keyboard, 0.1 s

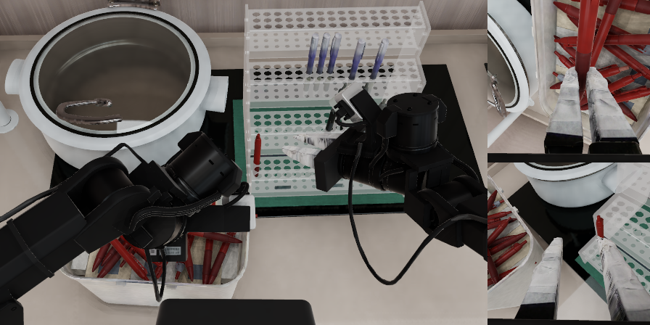R 85 633 413, -76 40 52, 64 26 73, 33. L -79 641 305, 4 89 45, 2 45 -89, 9. Camera 854, 1 86 52, 100 -2 0

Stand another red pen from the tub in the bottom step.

R> d5 r16 s12 k4 e1 j2 L> d12 r5 w1 q5 l7 x9
